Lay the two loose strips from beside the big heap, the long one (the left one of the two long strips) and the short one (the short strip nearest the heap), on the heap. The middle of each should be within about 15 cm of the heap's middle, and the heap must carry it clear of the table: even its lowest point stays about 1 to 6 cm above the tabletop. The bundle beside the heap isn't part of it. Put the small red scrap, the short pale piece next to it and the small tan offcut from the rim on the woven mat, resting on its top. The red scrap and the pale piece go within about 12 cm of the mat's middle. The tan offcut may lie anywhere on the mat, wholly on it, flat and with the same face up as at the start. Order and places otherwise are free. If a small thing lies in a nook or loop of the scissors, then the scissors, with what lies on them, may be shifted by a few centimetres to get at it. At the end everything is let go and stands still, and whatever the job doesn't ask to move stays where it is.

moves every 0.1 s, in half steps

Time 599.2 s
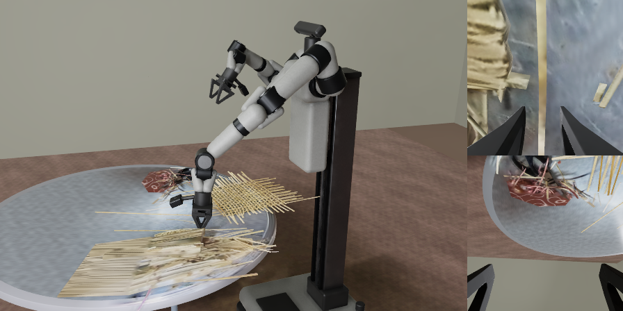C520 R484624768446583483533503406089e555615833 L477707646493600499496501600029e535598661

L499512498
L500508500
L503508501
L503508501
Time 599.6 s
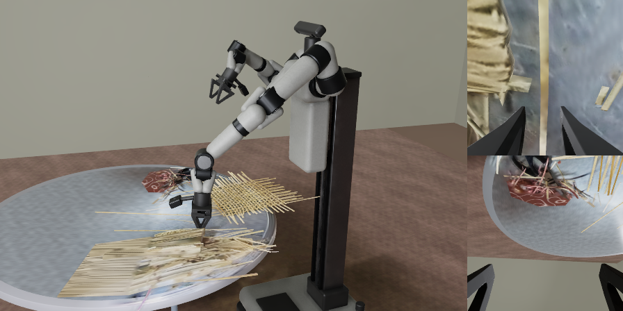C520 R484624768446583483533503406089e555615833 L477707646492600499496501600029e534598662

L503508501
L504508503
L504508503
L503508501
L503508501
L503508501
L503508501
L503508501
L504508503
L503508501
L503508501500502500495
L503508501500502500495
L503508501500502500492
L504508498498502501492
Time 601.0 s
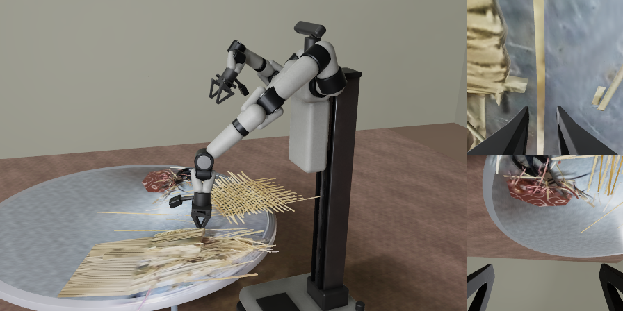C520 R484624768446583483533503406089e555615833 L476707647492600500496500600022e534598662

L503506496498502501492
L503506496498500501492
L502506495498500501493
L502506492498500501494
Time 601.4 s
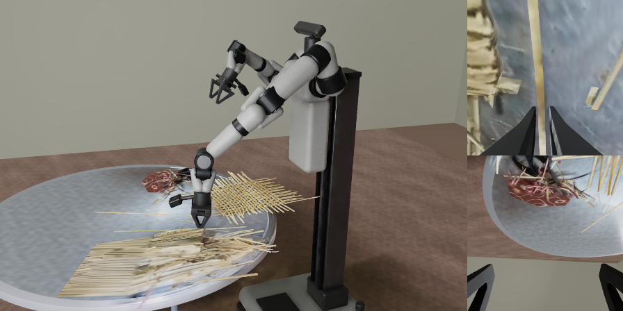C520 R484624768446583483533503406089e555615833 L476707648492600501497499600010e534598662

L502504490496500502495
L504504491496500500495
L500500500500500500495
L500500500500500500495
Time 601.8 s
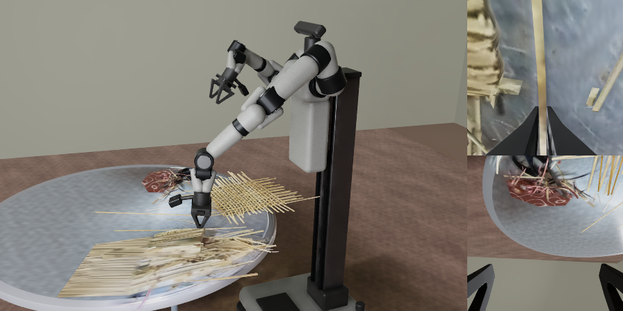C520 R484624768446583483533503406089e555615833 L476707648492600500497500600007e534598662

L502500499500500500495
L503500496500500500506
L499486498
L497470499
L499448498
L495430491
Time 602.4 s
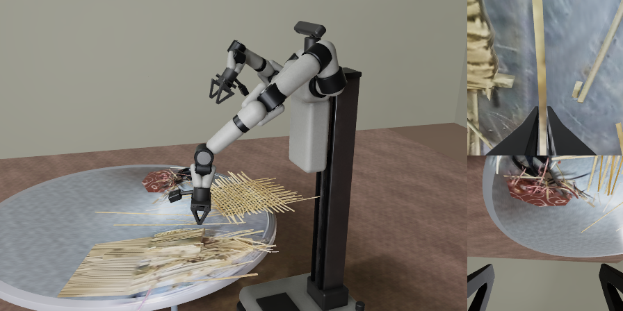C520 R484624768446583483533503406089e555615833 L475702650491600502497498600007e535594660

L496424480
L495426473
L496438466
L493446461
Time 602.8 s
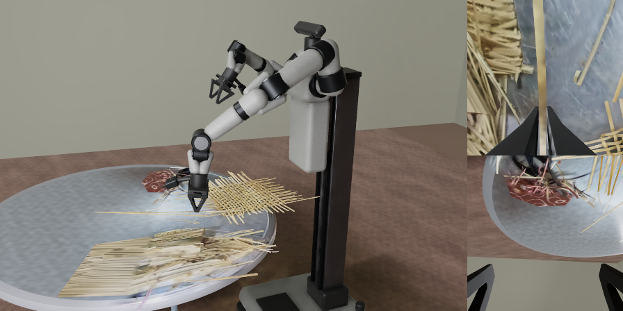C520 R484624768446583483533503406089e555615833 L474689646491600501497498600007e537586658

L498470474
L500486484
L503496496
L504498498
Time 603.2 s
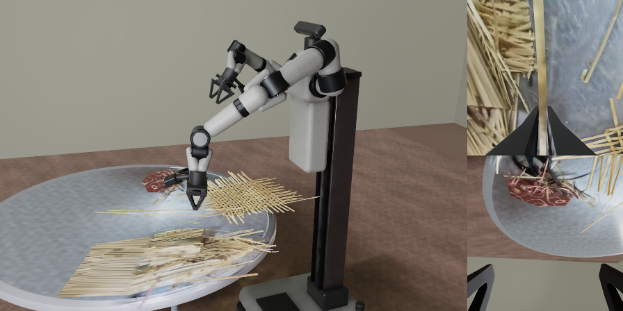C520 R484624768446583483533503406089e555615833 L473687643491600501496499600007e537585658

L504498498
L504498498
hold
hold
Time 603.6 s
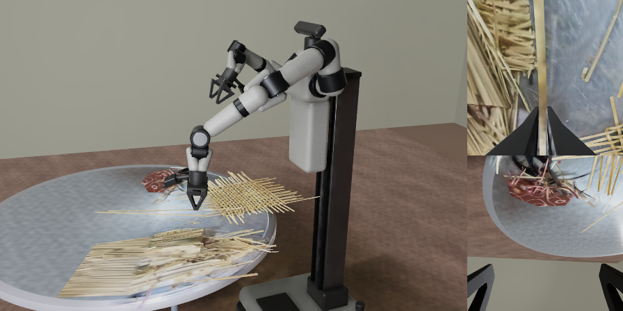C520 R484624768446583483533503406089e555615833 L474687643492600501496499600007e537585658

hold
L505498468494490501500
L508498439488480504500
L507498442489480506500
L509512445490480507500
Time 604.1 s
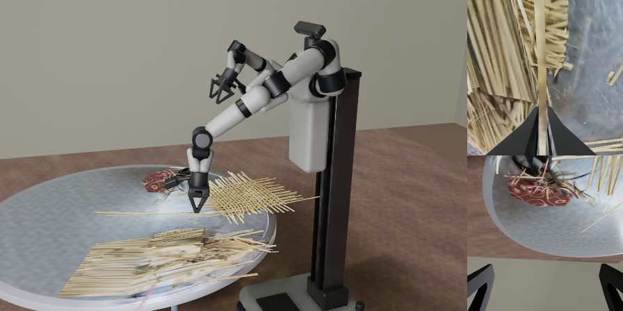C520 R484624768446583483533503406089e555615833 L475685634490599493487506599007e538585657

L505520454490480507500
L506524460491480505500
L504526473495486503500
L500528484497492504500
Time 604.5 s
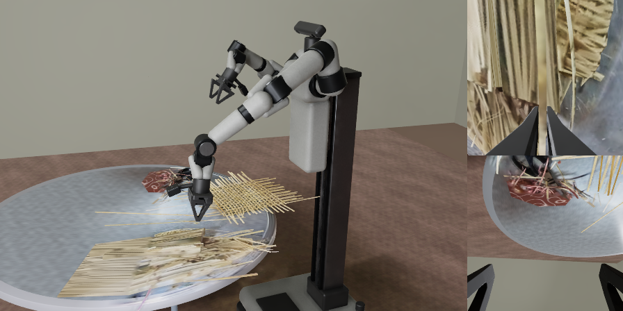C520 R484624768446583483533503406089e555615833 L476690627489599487476510597007e539588656

L498526492497494504500
L497524499
L496516497
L496512497
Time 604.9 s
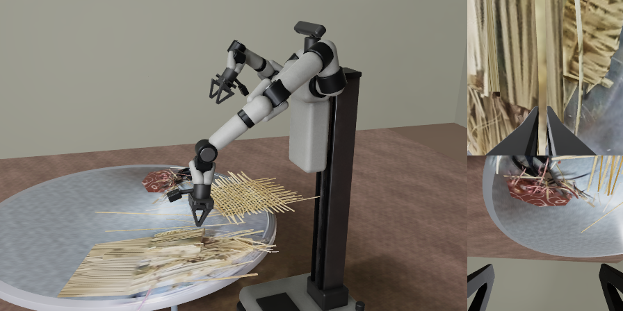C520 R484624768446583483533503406089e555615833 L476693626489598486474511596007e538591656

L496512497
L496514500e491508516
L496516500e491508516
L493512504
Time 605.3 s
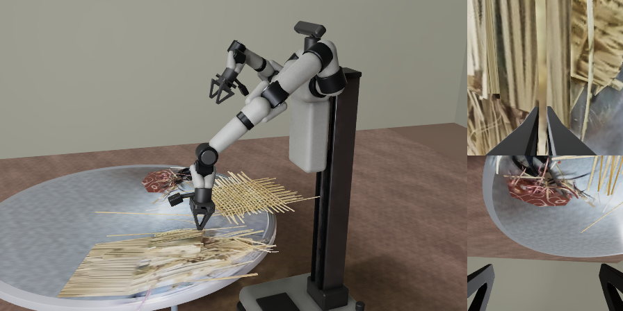C520 R484624768446583483533503406089e555615833 L477696626489598486474511596007e537593658

L489506506500498504514
L494502501499500503512
L496502500499500503508
hold
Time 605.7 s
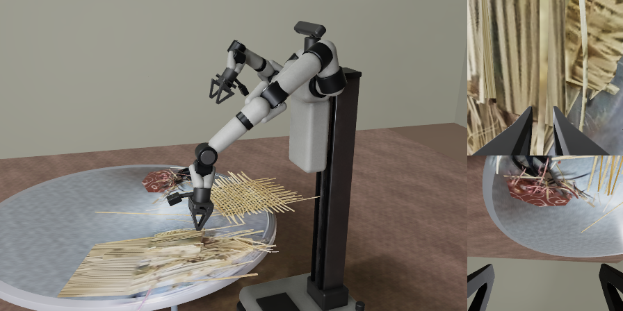C520 R484624768446583483533503406089e555615833 L476696626488598486474511596017e537593659

hold
hold
hold
hold
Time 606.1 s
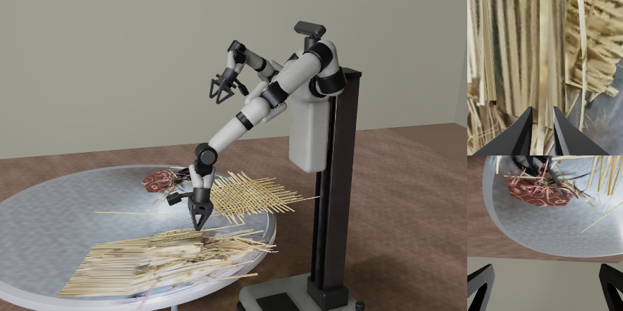C520 R484624768446583483533503406089e555615833 L475696626487598485474511596017e537593658

hold
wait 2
L501484502
L501470502
L490456519501504502500
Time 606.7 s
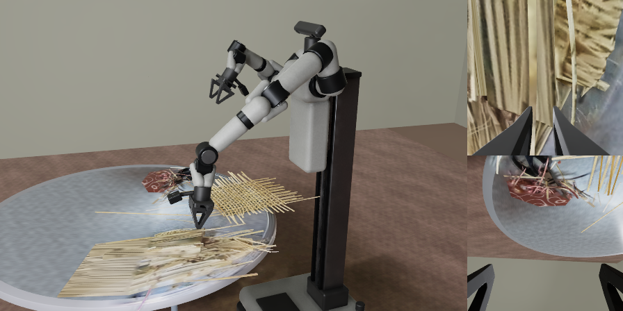C520 R484624768446583483533503406089e555615833 L476696628487598487474509596017e537592658

L478446532499506503500
L473464555501518506513
L470484568505530509513
L480494547504524507508
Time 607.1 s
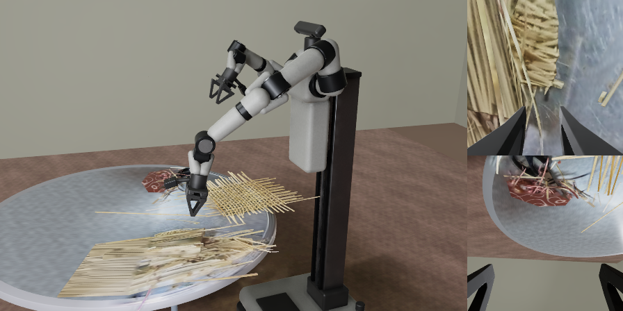C520 R484624768446583483533503406089e555615833 L471689639481598491486506599029e538585657

L481496542504526507500
L474496553504532512500
L469494566507538512500
L469494569507538512500
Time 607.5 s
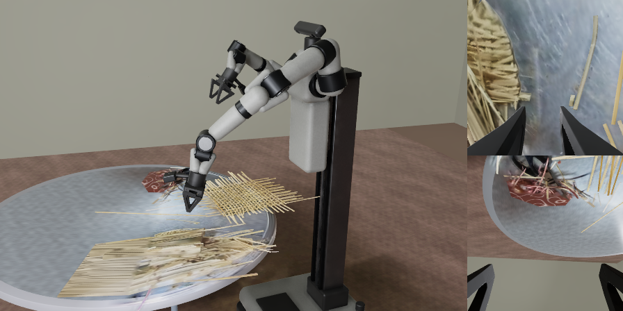C520 R484624768446583483533503406089e555615833 L466690650473596500507502600029e538584658

L469502566506534511500
L472508562505530509500
L482512548503522505500
L491522530501512502500
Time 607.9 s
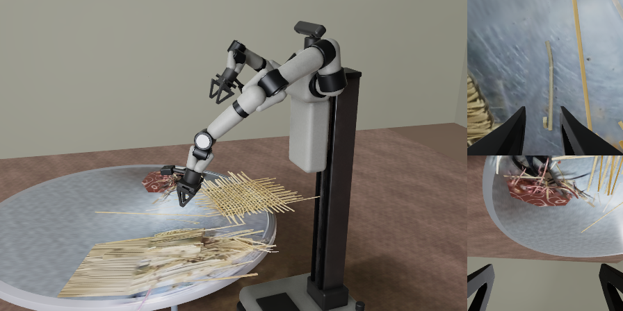C520 R484624768446583483533503406089e555615833 L461690661468595507524501597029e536584660

L497532515
L498534510
L498524505
L496514505
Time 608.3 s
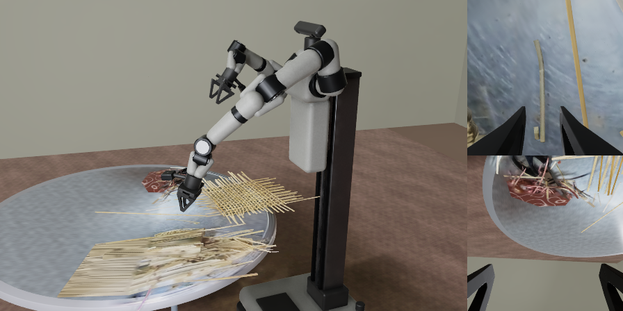C520 R484624768446583483533503406089e555615833 L461696663469595508525500597029e535589662

L496510502
L497512499
L499512498
L500512500
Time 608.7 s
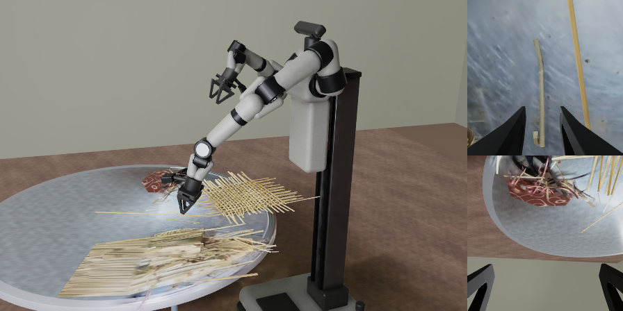C520 R484624768446583483533503406089e555615833 L461699663469595507525501597029e534590663

L498512501
L497512499
L497506499
hold
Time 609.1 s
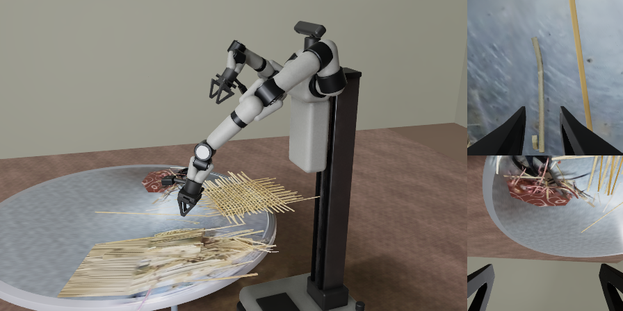C520 R484624768446583483533503406089e555615833 L461701663469595507525500597029e534592663

hold
hold
hold
hold
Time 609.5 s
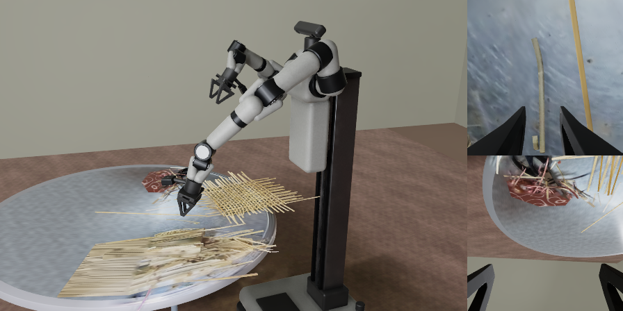C520 R484624768446583483533503406089e555615833 L461701663469595508525501597029e534592663

hold
hold
L501510497
L503520496
L504528498
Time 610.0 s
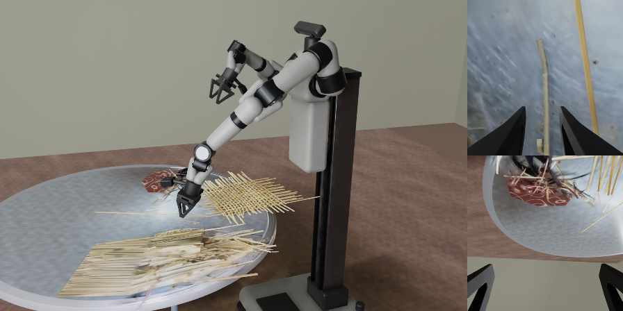C520 R484624768446583483533503406089e555615833 L460701662469595507526501597029e534593664

L505530504
L503522505
L502516504
L501512502
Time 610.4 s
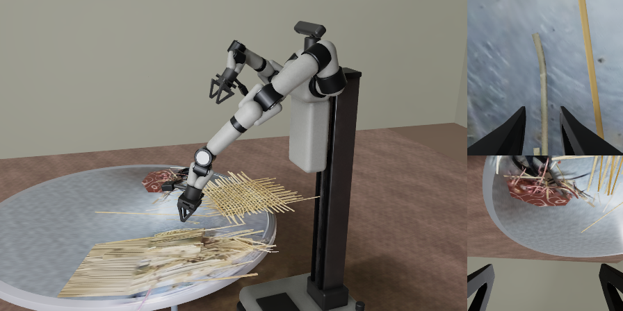C520 R484624768446583483533503406089e555615833 L461706662469595507526501597029e533596665

L500510500
L499510503
L500510504
L500506504501498502495
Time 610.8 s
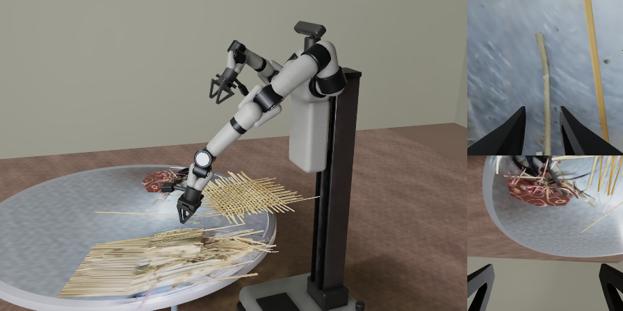C520 R484624768446583483533503406089e555615833 L461707662469595507526501597029e533597665

L503506505500498500495
L505506504500498500492
L505506502500498500492
L504506500500498500492
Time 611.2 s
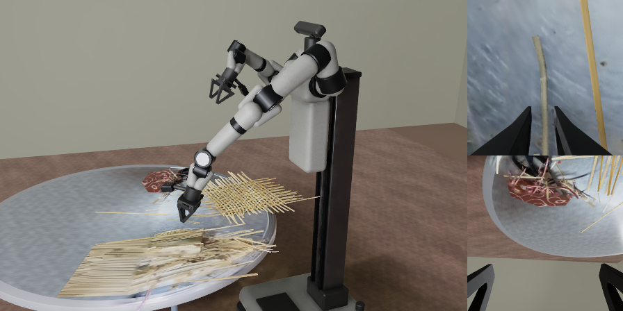C520 R484624768446583483533503406089e555615833 L460707662468595507526501597018e533597665

L504506498500498500492
L504506500500498500493
L506500499500498500494
L504500500502498499495
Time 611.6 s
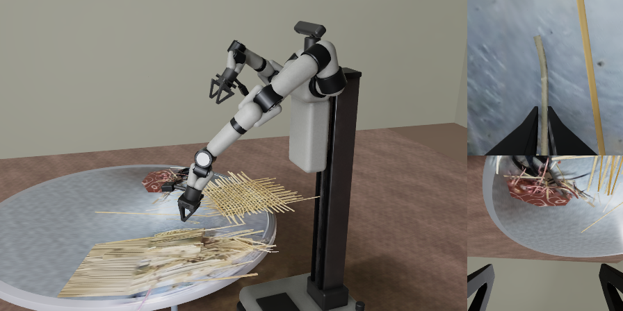C520 R484624768446583483533503406089e555615833 L460707663468595507526501597007e533597665

L505500497502498499495
L504500495501498497495
L504500495499498498495
L504502498500500500495
L503484501502500499506
L501468502
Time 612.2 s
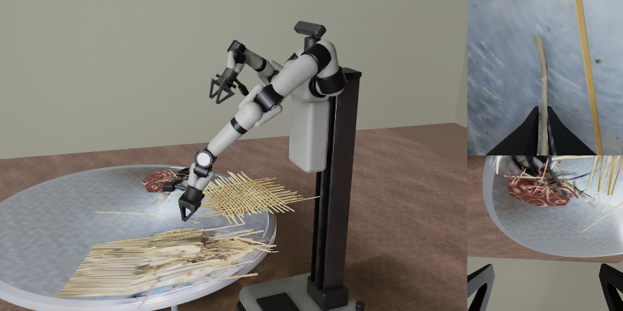C520 R484624768446583483533503406089e555615833 L461706663469595508525500597007e534596664

L496446502
L491428500
L491422496
L492424493
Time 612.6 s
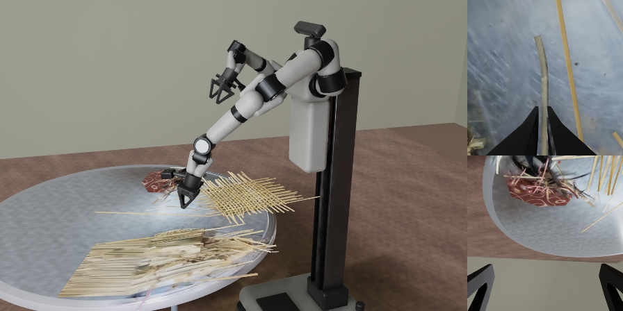C520 R484624768446583483533503406089e555615833 L460694665469595509526499597007e535588662

L495454491
L499480494
L503498496
hold
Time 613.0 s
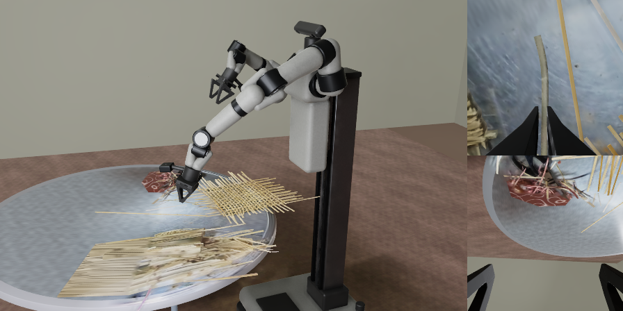C520 R484624768446583483533503406089e555615833 L459689664468594508526500597007e536584661

hold
hold
L509494470497492499500
L515488442496488500500
L515486442496488500500
